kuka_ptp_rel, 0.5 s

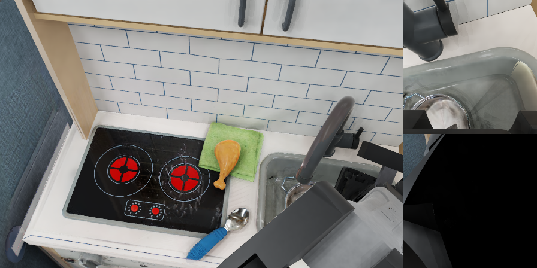R joints -46 137 91 -18 -28 -25, 389 -313 20, 61 4 -79, -18 -97 -18, 39. Camera 95 -108 679, 55 8 -83, 15 -99 0

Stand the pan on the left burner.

PTP_REL {A1 0.04, A2 0.05, A3 0.10, A4 0.23, A5 -0.13, A6 -0.15}
GRIP(0.0)
